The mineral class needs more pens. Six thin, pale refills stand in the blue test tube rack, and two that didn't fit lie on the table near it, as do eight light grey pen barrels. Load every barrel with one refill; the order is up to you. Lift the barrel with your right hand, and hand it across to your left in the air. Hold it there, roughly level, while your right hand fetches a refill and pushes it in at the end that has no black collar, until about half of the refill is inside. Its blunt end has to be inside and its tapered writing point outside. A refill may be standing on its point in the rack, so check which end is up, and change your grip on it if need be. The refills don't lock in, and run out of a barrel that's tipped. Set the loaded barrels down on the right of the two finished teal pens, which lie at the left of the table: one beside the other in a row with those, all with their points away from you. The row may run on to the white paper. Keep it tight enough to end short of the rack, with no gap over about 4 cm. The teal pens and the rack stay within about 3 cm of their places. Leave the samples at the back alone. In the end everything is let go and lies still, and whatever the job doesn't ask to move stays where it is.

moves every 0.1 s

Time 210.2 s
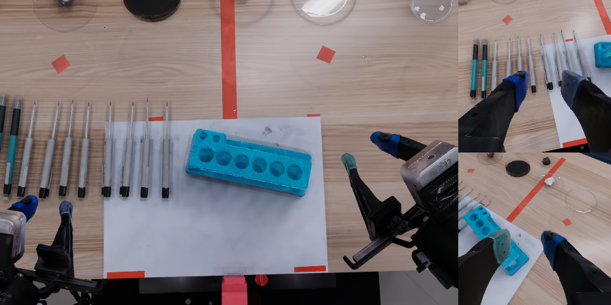C582 R532625272449547571581500558029e581586188 L454638259513558580599500484029e432580173

hold
hold
hold
hold
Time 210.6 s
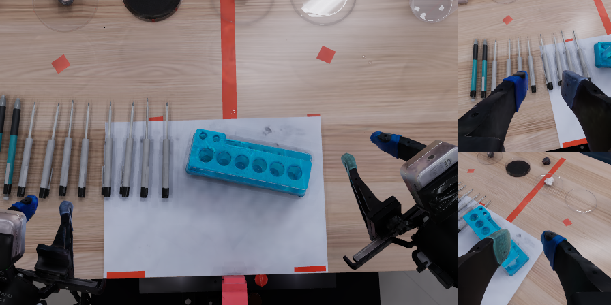C582 R532625272449547571581500558029e581586188 L454638259513558580599500484029e432580173

hold
hold
hold
hold
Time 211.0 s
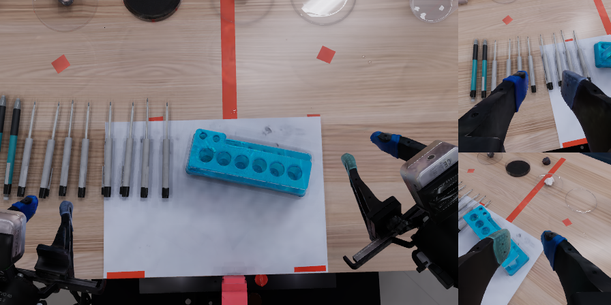C582 R532625272449547571581500558029e581586188 L454638259513558580599500484029e432580173

done
